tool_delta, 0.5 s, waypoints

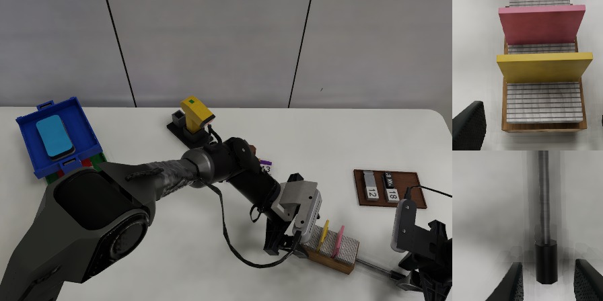R 324 663 210, -23 97 9, 39 0 92, 31. L 152 642 281, 65 71 -27, -38 -1 -92, 75. Camera 688, 0 80 59, 100 0 0

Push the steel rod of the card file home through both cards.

R501500511500500499501 L501499514500500501501
